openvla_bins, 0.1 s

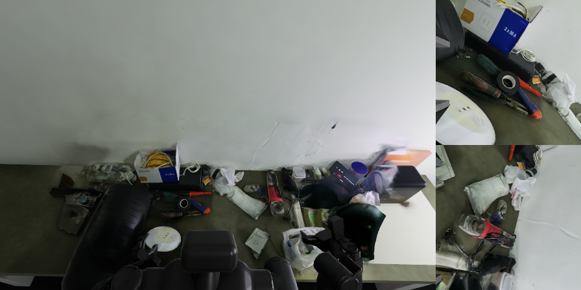R 398 353 952, -31 -20 93, 93 -26 26, 107. L -310 444 1011, 18 -36 91, 53 82 22, 60. Camera 1206, 2 -67 -74

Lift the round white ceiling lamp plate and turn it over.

128 128 128 128 128 128 255 127 134 125 132 122 139 145
